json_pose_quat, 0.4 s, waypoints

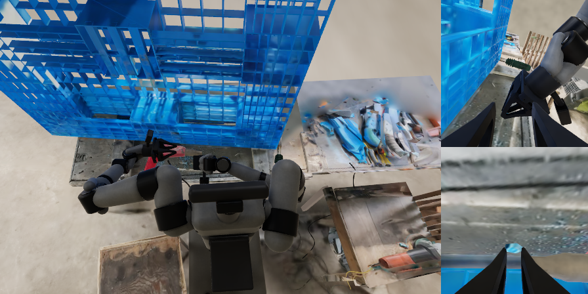R 343 75 40, 46 -2 -89, 6 100 1, 14. L 357 206 164, -1 -100 0, -97 1 26, 34. Camera -181 26 1202, 46 -2 -89, -6 -100 -1
{"right": {"position": [0.343, 0.075, 0.040], "rotation": [0.235, 0.031, 0.971, 0.000], "gripper": 0.014}, "left": {"position": [0.357, 0.206, 0.164], "rotation": [0.563, 0.560, -0.433, 0.428], "gripper": 0.034}}

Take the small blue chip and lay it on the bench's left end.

{"right": {"position": [0.353, 0.107, 0.128], "rotation": [0.166, 0.076, 0.969, 0.165], "gripper": 0.008}}
